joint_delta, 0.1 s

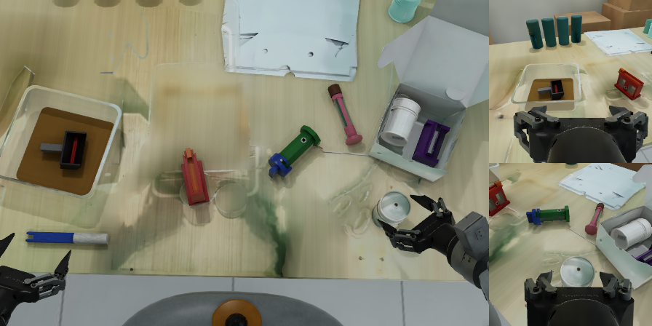R joints -97 31 38 110 35 -27 -27, 404 -296 76, 55 44 -71, 62 -78 0, 79. L joints 114 -81 -73 -136 -14 33 44, 303 331 175, 80 -20 -56, -25 -97 -1, 102. Camera 91 -19 1251, 32 1 -95, 3 -100 0

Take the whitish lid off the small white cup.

R509494488495504505502460
